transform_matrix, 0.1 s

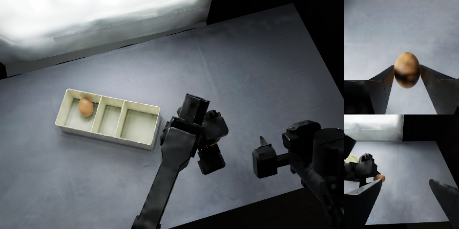R 353 -256 274, 74 -1 -67, -1 -100 1, 86. L 437 -137 88, 14 -51 -85, -99 -12 -10, 41. Camera 225 29 974, 32 -9 -94, -26 -97 0
right matrix: 0.672 -0.013 0.740 0.353 -0.004 -1.000 -0.014 -0.256 0.740 0.006 -0.672 0.274; gripper: 0.086
left matrix: 0.049 -0.989 0.143 0.437 -0.853 -0.116 -0.510 -0.137 0.520 -0.097 -0.848 0.088; gripper: 0.041

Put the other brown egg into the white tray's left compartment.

right matrix: 0.671 -0.012 0.741 0.353 -0.003 -1.000 -0.014 -0.256 0.741 0.007 -0.671 0.275
left matrix: 0.043 -0.988 0.151 0.437 -0.844 -0.117 -0.523 -0.137 0.534 -0.105 -0.839 0.101; gripper: 0.036
